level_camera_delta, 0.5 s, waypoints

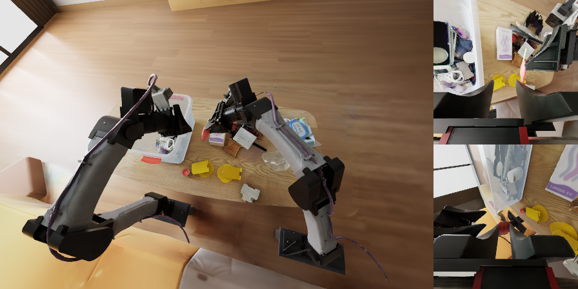R -88 511 311, -82 55 16, 54 83 -13, 24. L -180 478 295, 43 72 55, 90 -39 -20, 50. Camera 728, -10 90 42, 99 11 0

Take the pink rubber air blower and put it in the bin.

R500500500500500500476 L555508459504493480501
